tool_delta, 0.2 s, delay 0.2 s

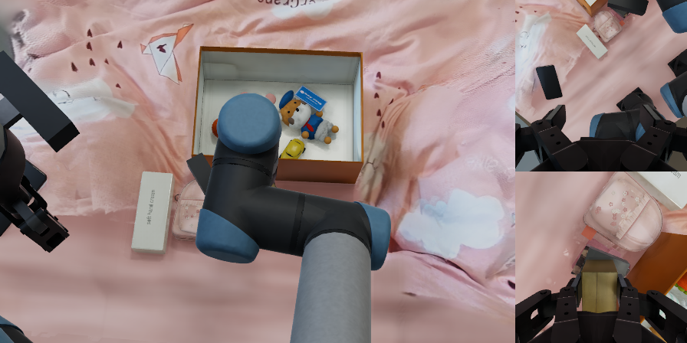R -9 963 299, 0 100 0, -51 0 86, 37. L -236 609 179, 0 100 0, 70 0 -71, 85. Camera 1071, 0 94 33, 100 0 0

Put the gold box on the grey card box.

R500500491500500500523 L500500500
